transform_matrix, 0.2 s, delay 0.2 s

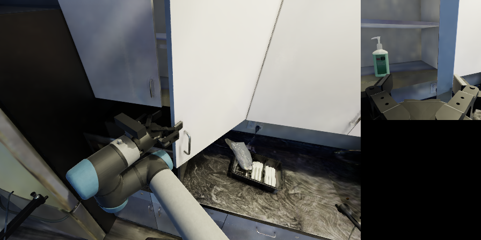R 330 145 672, 82 -57 0, -57 -82 1, 85. Camera -80 84 992, 78 5 -62, 6 -100 0
matrix: 0.003 -0.574 0.819 0.330 0.004 -0.819 -0.574 0.145 1.000 0.005 0.000 0.672; gripper: 0.085

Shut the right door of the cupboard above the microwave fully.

matrix: 0.005 -0.536 0.844 0.349 0.005 -0.844 -0.536 0.165 1.000 0.007 -0.001 0.673
